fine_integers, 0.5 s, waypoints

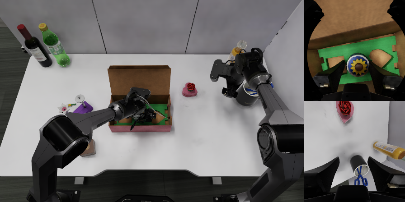R 433 -313 147, 23 -10 -97, 91 -33 25, 80. L 343 43 26, 23 -3 -97, -17 -99 -1, 68. Camera -7 -13 853, 45 1 -89, 2 -100 0
43327,-31291,14707,23903,16791,1995,7956,34298,4337,2646,31014,-2694,3650,6801

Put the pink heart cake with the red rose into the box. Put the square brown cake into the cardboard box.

45771,-23592,11604,26861,16214,3520,7912,33637,4970,9935,30783,-3682,3852,6769
